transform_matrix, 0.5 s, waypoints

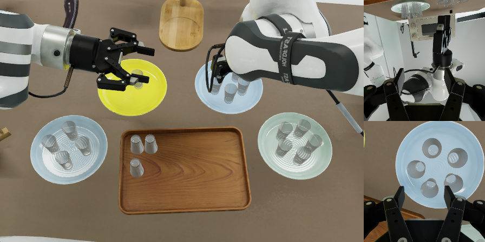R 534 -102 104, 8 17 -98, 38 -92 -13, 62. L 473 89 206, -6 -99 -12, 99 -8 10, 68. Camera -16 3 850, 49 1 -87, 6 -100 2
right matrix: 0.921 0.382 0.079 0.534 0.365 -0.915 0.170 -0.102 0.137 -0.128 -0.982 0.104; gripper: 0.062
left matrix: 0.112 0.992 -0.063 0.473 0.115 -0.076 -0.990 0.089 -0.987 0.104 -0.123 0.206; gripper: 0.068

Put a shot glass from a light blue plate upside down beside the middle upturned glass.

right matrix: 0.914 0.396 0.089 0.534 0.373 -0.906 0.200 -0.086 0.159 -0.150 -0.976 0.093
left matrix: 0.028 0.998 0.054 0.467 0.024 0.054 -0.998 0.073 -0.999 0.029 -0.023 0.198
